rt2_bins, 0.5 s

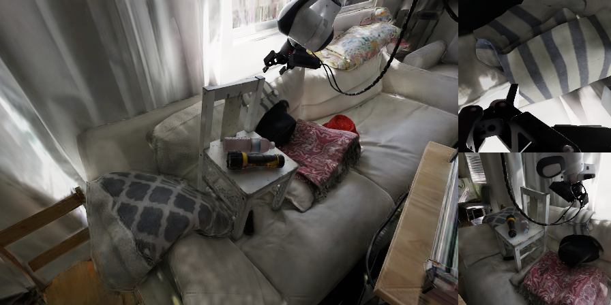R 777 -230 483, 57 2 -82, 40 87 30, 83. Camera 253 614 892, 52 -54 -67, -74 -67 -4

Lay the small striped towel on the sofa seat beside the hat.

0 134 127 127 129 129 125 3
